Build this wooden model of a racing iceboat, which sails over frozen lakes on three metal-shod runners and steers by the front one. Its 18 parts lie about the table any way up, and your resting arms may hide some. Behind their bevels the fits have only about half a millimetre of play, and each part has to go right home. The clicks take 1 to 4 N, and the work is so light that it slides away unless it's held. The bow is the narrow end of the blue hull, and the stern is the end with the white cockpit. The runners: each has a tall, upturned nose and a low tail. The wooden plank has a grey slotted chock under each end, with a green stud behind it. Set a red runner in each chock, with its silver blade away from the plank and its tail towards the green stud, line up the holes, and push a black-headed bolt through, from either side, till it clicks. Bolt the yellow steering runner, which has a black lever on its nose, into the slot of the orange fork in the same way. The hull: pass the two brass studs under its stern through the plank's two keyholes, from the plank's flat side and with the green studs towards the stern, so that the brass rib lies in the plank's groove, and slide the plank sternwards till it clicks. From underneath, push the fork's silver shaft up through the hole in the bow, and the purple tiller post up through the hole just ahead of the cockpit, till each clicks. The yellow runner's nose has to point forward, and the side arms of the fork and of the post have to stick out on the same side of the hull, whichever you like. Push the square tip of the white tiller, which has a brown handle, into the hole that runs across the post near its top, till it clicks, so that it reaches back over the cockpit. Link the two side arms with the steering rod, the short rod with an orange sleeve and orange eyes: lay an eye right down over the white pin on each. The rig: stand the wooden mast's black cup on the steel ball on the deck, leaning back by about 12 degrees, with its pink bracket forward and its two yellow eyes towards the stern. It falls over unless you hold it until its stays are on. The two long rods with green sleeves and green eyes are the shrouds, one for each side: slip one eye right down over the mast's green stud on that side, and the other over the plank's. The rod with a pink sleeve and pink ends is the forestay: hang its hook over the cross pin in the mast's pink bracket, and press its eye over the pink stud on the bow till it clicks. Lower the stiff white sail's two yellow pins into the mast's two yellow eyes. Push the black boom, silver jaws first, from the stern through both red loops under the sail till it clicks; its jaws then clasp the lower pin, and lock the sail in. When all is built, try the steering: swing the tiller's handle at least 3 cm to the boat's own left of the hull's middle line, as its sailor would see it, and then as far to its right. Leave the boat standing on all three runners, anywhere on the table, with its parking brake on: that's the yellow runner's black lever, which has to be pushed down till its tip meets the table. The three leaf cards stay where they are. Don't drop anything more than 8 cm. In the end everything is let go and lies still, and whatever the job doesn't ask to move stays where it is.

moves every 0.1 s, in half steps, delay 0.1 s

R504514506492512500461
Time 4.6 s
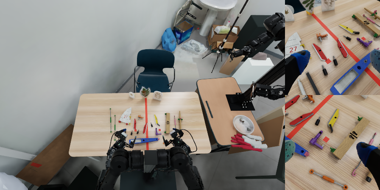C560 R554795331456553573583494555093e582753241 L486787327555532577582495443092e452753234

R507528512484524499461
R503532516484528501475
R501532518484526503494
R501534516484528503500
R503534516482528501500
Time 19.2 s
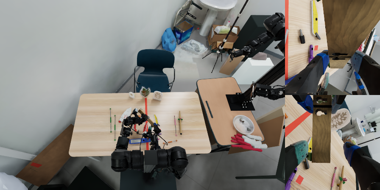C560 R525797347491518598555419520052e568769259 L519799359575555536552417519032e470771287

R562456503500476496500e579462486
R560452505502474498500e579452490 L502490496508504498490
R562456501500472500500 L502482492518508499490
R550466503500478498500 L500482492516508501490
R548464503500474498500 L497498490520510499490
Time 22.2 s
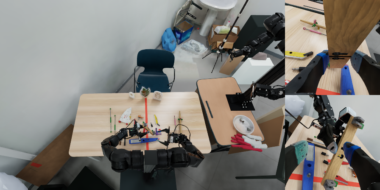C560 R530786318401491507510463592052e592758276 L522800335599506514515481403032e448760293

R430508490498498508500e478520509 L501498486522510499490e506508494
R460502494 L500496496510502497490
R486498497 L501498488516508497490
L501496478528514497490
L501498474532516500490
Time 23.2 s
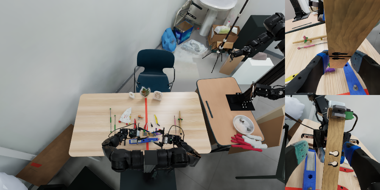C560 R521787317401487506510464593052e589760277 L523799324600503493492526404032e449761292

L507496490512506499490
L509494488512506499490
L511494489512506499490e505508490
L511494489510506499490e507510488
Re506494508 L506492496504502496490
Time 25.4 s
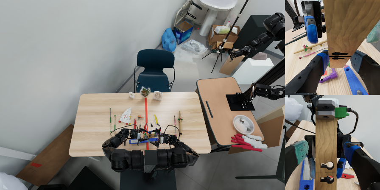C560 R513787318401486507512464592052e587762278 L525798322599503488488537408032e449762290

R492498498
R496498500
R496500500500498502460
R498500500500498502460
R498500498500500500461
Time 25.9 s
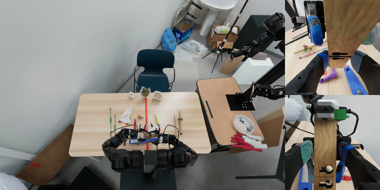C560 R512786318401486506511463592032e586763279 L525798322599503488488537408032e449762290

R498500500500500500469
R498500500500500500469
R500500500500500500469
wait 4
L500500500500500500522
L500500500500500500522
L500500500500500500518
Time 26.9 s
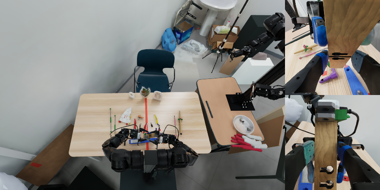C560 R512786318401486506511463592032e586763279 L525798322599503488488537408050e449762290

hold
hold
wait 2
R504500504496502498490 L470502504498498500500
R507498510492504496490 L442502507498496502500
R509496515492504496490 L429508512498492506500
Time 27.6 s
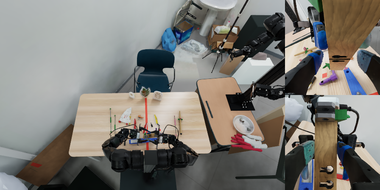C560 R512786318401487507511466593032e587762279 L521797321599501488488536407052e448762289

R513496517492506494490 L459512512491482510500
R515496521490508493490 L485516513485472511500
R517496521490508493490 L498516506481470509500
R515498521490506491490 L496514504481470509500
R517496521490506491490 L494514506481470511500
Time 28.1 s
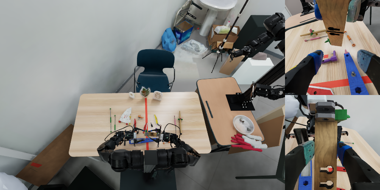C560 R515786323401495513514473595032e590760278 L515801325599511509507524403052e442760282

R517494521490506493490 L496514506481470511500
R517496521488506493490 L498514506481470511500
R515498519488508491490e519480511 L496514506481470511500
R515496521490508491490e521476513 L496514508483470511500
R513498517490504491490 L494514508483470511500
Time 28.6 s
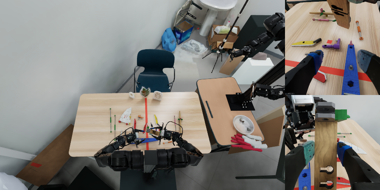C560 R519786328402504520519482596032e593757279 L514806327591525533531510405052e440760274

R513496519490504491490 L496514508481468511493
R515496519490506491490 L494516506481468511493
R517492523490508493490 L496514506483470509500
R515494523490506493490e517476517 L496516506483470509500
R515494521490506491490e519472521 L500514508481470509500
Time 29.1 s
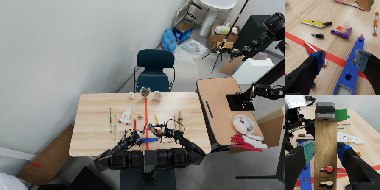C560 R522785333404512525524491597032e596753280 L512811329576540551556500417046e441761268

R515498519491504489490 L500514506481468511500
R513496517490504491490 L498512508481468509500
R513496519490506491490 L498514506481470509500
R515496521490506491490 L498514508481470511500
R515492523490506493490e513474519 L500514508481468509500
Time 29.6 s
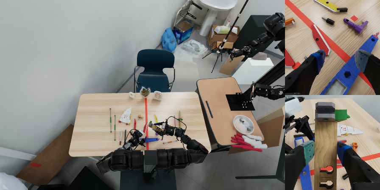C560 R525785338407523527528498596032e599749283 L511816331554557561577495436046e446764265

R517492523492508494490e513472521 L500512508483468509500
R515498519491506489490 L496514506481470509500
R513498519488506491490 L496514506481470509500
R513494521490504493490 L496516508483470511500
R515496519490504491490 L498516508483470511500
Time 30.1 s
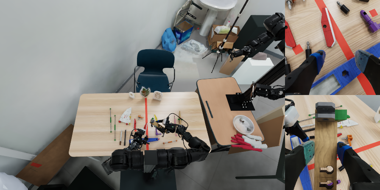C560 R528785343410532530533505594032e601745286 L510819332531571563592494461046e454769265

R517496521490506491490 L495516510481468511500
R513496517494506494490e507478514 L499520510488478507500
R507494512496504496490e507480514 L501518514494490504500e542512492
R506498506 L497520510496494504500e539510486
R504498506 L496518506494492502500
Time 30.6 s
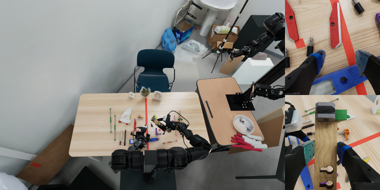C560 R530784347413538531537509592032e601742288 L511823336517577561597496477046e464773266

R506500506498502498490 L496520504494496504500
R506500504 L496516508496496504500
R506498504496502498490 L497514512498494504500e526504497
R506498504e504484508 L498510508e524504491
R504498502e504486508 L498508498
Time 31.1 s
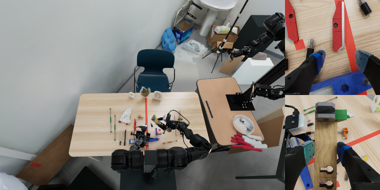C560 R531784348414540531538511592032e602741289 L511825338514579560598498481046e468774266

L494506496
L494504498
R502498504 L496504500
R502498504 L496502500
L496502500
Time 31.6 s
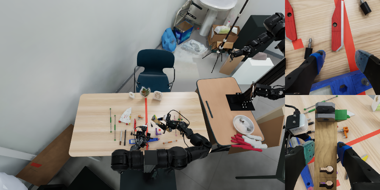C560 R531784348414540531538510592032e602740290 L511826337513580559598498481046e470774266

L496502500
L496504500
L496502500
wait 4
L500514508
L503526514
L505532516
L509530519498502500500
L505526516
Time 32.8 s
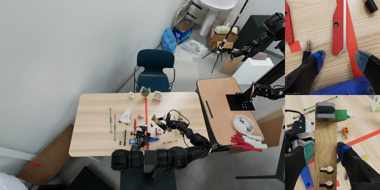C560 R531784348414540531538511592032e602740290 L511832339513580558598499480046e472774268

L503520516
L501514510
L504508506
L504504504
L502504500
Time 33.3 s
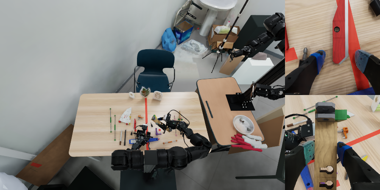C560 R531784348414540531538511592032e602740290 L511835342513580559598499480046e474774270

L500502500498498500460
L500502500498500500460
L500502500500500500469
L500502500500500500478
L500502498498500500478
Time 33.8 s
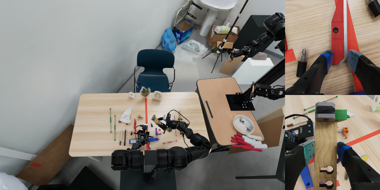C560 R531784348414540531538511592032e602740290 L512835342513580558598499480023e474774271

L500502498498500500478
L500494500
L500488500
L500478498
L500468500
L500462502
L504462500
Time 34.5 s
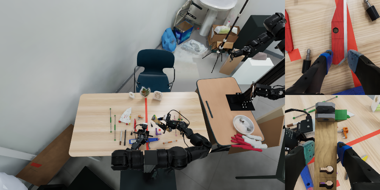C560 R531784348414540531538511592032e602740290 L511829342513581557598498480023e473774271

L502478500
L504492500
L500500498
hold
L499482488499502490490
L499466480495504482490
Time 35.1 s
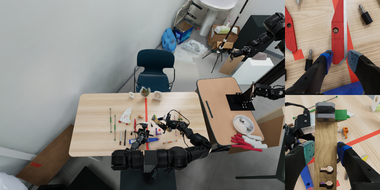C560 R531784348414540531538511592032e602740290 L512825341515581557598496480023e470774269

L499466476491506474490
L503470480492508468490
L501472480490508467490
L503468484490506469490
L509462488492506468490
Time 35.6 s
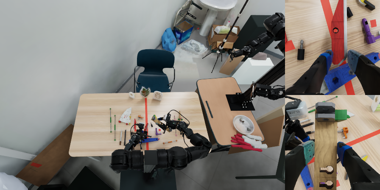C560 R531784348414540531538511592032e602740290 L513818336540578548592468475023e464773265

L511458491492508468490
Re502490506 L510454493490508469490
Re502490506 L512450499492506470490
L516444505492506468490
L518438509492508468490
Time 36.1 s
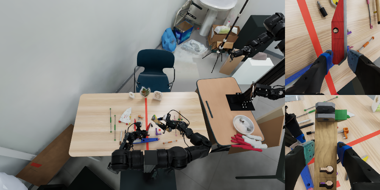C560 R531784348414540531538511592032e602739290 L517808333562568538578443475023e461772265

R526520499 L517440513493506472490
R548538499502500500490 L517444513495506476490
R558552497 L519450511495506478490
R554556495500500496490 L519448513495504478490
R550556497502500498490 L521446513495504478490
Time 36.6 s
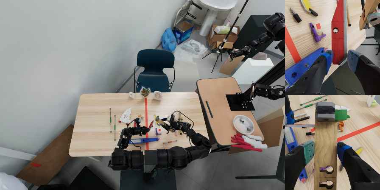C560 R542791349414539533538507592032e601741290 L522793335580553528559424475023e462772270

R550558495502500498490 L519446515495504480490
R522566491504502498490 L507470518495504482490
R493572486506506500490 L497494524497502486490
R453544481 L493506516496500494490
R435512485500502500490 L500500506
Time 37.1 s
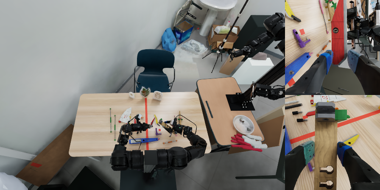C560 R545806346415539537541503591032e598747291 L523787339587544525549416477023e464773275

R430490490 L504496500
R450488493 L504496500
R460490494500500502490 L502496500
R462490496 L502496500
R462488494 L502496500
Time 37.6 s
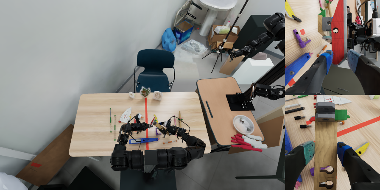C560 R533803346416538538542502591032e597748290 L523787339587543524549416477023e464773275

R468490496502500502490 L502496500
R476492497 L502496500
R478494497
R480494497
R480492499
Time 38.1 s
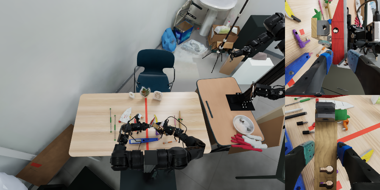C560 R528802345416538539542502591032e596749290 L523787339587543524548415477023e464773275

R480492499
R482494499500502500490e496510492
R488496499e496510492
R492498498
R496500498
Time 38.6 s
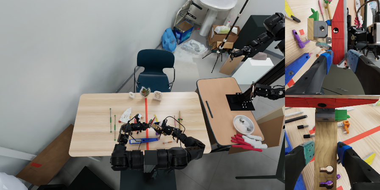C560 R526801345416538540544502590032e596750289 L524786339587543524548415477023e464773275

R496498498
R494498498
R496500498
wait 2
L500504502498500496490
L498508502498500492490
L498508502
